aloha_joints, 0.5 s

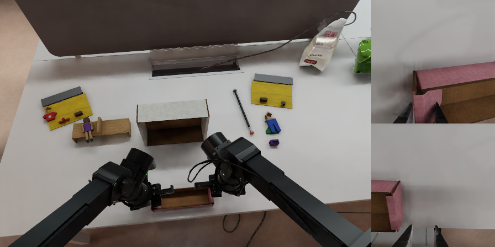R joints 29 116 92 -66 1 28, 335 -119 61, -1 -1 -100, 1 -100 1, 20. L joints -26 112 78 -46 11 -31, 326 88 31, 1 -27 -96, 4 -96 27, 20. Camera 164 0 748, 51 -3 -86, -6 -100 0
[-0.461, 1.962, 1.359, -0.803, 0.195, -0.537, 0.23, 0.504, 2.026, 1.613, -1.144, 0.016, 0.492, 0.23]

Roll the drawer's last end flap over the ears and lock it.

[-0.467, 1.979, 1.364, -0.819, 0.153, -0.541, 0.22, 0.463, 1.978, 1.598, -1.163, 0.016, 0.437, 0.23]
